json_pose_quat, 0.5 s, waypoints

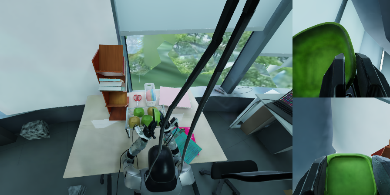R 299 -34 410, 46 31 83, 87 3 -50, 49. L 249 2 413, 45 -54 71, -89 -35 29, 11. Camera -115 66 1021, 67 -3 -74, -6 -100 -1
{"right": {"position": [0.299, -0.034, 0.410], "rotation": [0.715, -0.282, 0.075, -0.636], "gripper": 0.049}, "left": {"position": [0.249, 0.002, 0.413], "rotation": [0.566, 0.369, -0.084, 0.733], "gripper": 0.011}}

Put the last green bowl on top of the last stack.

{"right": {"position": [0.306, -0.032, 0.408], "rotation": [0.680, -0.334, 0.061, -0.651], "gripper": 0.004}, "left": {"position": [0.249, 0.037, 0.399], "rotation": [0.554, 0.379, -0.096, 0.735], "gripper": 0.029}}
